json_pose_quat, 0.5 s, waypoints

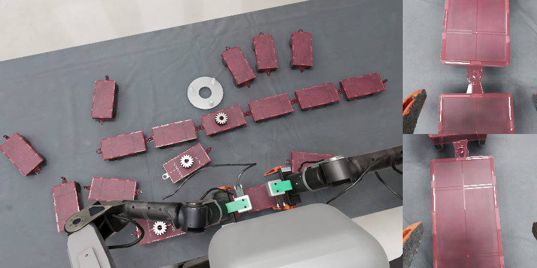R 221 -156 79, 2 53 -85, 100 -7 -2, 98. L 206 -25 64, -2 -56 -83, -100 0 2, 98. Camera 214 82 923, 28 -8 -96, -26 -97 0
{"right": {"position": [0.221, -0.156, 0.079], "rotation": [0.193, -0.706, -0.653, -0.195], "gripper": 0.098}, "left": {"position": [0.206, -0.025, 0.064], "rotation": [0.214, 0.679, -0.673, 0.201], "gripper": 0.098}}

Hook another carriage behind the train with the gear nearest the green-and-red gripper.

{"right": {"position": [0.273, -0.297, 0.078], "rotation": [0.153, -0.789, -0.556, -0.211], "gripper": 0.099}, "left": {"position": [0.211, -0.144, 0.073], "rotation": [0.272, 0.649, -0.660, 0.263], "gripper": 0.099}}
